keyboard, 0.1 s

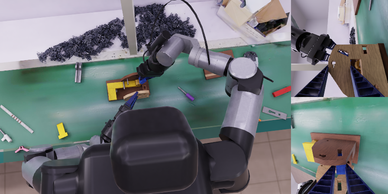R -11 1050 298, -41 91 -7, 90 42 14, 23. L -38 1040 218, 58 0 81, 1 100 -1, 49. Camera 1159, 0 98 20, 100 0 0

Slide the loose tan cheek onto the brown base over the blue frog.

R> x23 L> w2 x42
